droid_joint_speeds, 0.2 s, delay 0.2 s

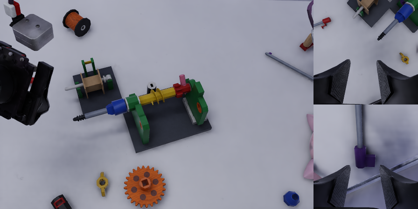R joints -25 141 122 -71 -14 -78, 430 -497 30, 11 21 -97, 80 -60 -3, 50. L joints -18 68 64 -46 6 8, 281 203 203, 57 -30 -77, -47 -88 0, 46. Camera 3 12 706, 47 -5 -88, -1 -100 5

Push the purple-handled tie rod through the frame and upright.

[0.00, 0.01, -0.11, 0.13, -0.01, 0.01, 0.44, 0.00, 0.00, 0.00, 0.00, 0.00, 0.00, 0.48]
